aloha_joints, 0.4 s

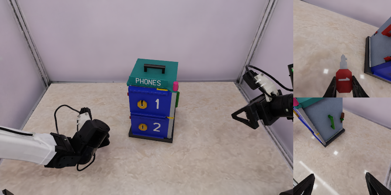R joints 15 50 60 -54 -14 -14, 237 -295 263, 61 42 -68, 57 -82 0, 92. L joints -54 85 34 8 -43 -52, 294 190 99, 86 -3 -51, 14 -95 28, 27. Camera -174 19 664, 76 -2 -65, -2 -100 0
[-0.943, 1.491, 0.596, 0.136, -0.757, -0.914, 0.29, 0.259, 0.869, 1.042, -0.934, -0.251, -0.244, 0.98]

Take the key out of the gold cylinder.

[-0.899, 1.731, 0.642, 0.184, -0.848, -0.776, 0.00, 0.259, 0.866, 1.048, -0.943, -0.254, -0.240, 0.99]
